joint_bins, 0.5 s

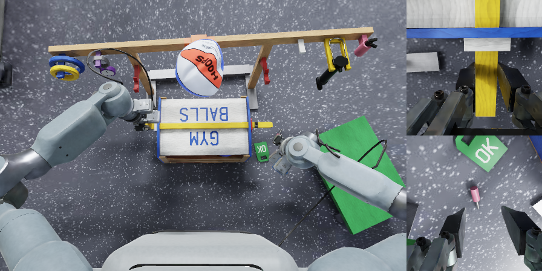R joints -21 26 -56 105 -48 -7 -50, 383 -306 144, 31 -5 -95, 60 78 15, 40. L joints 14 -42 44 -84 2 32 61, 447 209 169, 0 -16 -99, -100 -2 0, 22. Camera 155 -8 1213, 24 1 -97, 0 -100 -1

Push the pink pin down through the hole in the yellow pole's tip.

118 167 109 93 71 101 114 100 128 128 128 128 128 128 128 21
